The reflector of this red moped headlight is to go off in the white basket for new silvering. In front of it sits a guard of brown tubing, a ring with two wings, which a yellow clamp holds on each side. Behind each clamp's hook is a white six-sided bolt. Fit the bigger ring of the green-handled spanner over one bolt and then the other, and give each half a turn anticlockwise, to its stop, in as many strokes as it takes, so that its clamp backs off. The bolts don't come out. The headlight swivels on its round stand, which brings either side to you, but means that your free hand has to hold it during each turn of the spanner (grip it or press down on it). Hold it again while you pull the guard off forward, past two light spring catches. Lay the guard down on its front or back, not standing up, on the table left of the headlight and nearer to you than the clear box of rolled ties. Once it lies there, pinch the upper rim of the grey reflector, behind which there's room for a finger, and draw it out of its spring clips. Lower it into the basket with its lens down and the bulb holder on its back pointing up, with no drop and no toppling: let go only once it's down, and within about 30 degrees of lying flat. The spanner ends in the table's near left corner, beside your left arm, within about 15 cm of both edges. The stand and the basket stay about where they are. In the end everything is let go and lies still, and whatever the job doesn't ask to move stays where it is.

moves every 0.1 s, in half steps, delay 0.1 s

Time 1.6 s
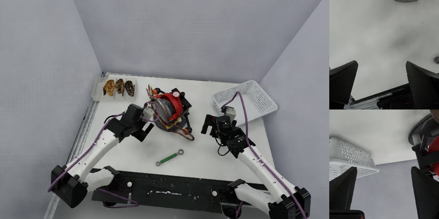C558 R563705352503558581402487512091 L472705348522580555578519441092

L529498501504554531500
L529498501505554530500
L530500499505554530500
L530498499506554528500
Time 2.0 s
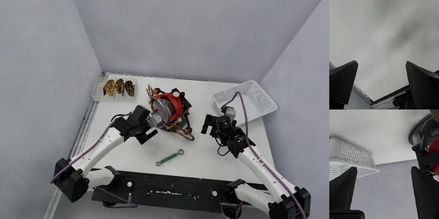C558 R563705352503558581402487512091 L476708346524584549558529423092

L531500500506556528500
L532498498506556528500
L533500496506556528500
L536500496506556528500
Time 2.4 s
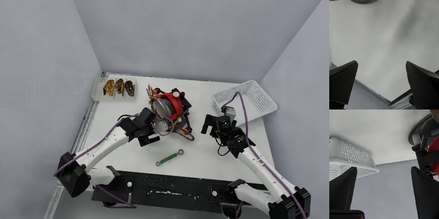C558 R563705352503558581402487512091 L480710344525587543532535412092

L534500495506556528500
L534500495507556526500
L534500495505556525500
L535500493505556525500
